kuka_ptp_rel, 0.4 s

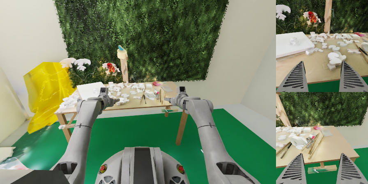R joints -68 -1 1 -102 0 -55 0, 509 -248 97, 90 -2 -44, -2 -100 1, 118. L joints 68 0 -1 -101 0 54 -1, 508 239 86, 89 0 -45, 1 -100 1, 118. Base. Camera -248 25 545, 89 0 -46, 0 -100 0

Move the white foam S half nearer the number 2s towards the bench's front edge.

SET_base({forward 18.6, left 7.7, turn_left -1.73})
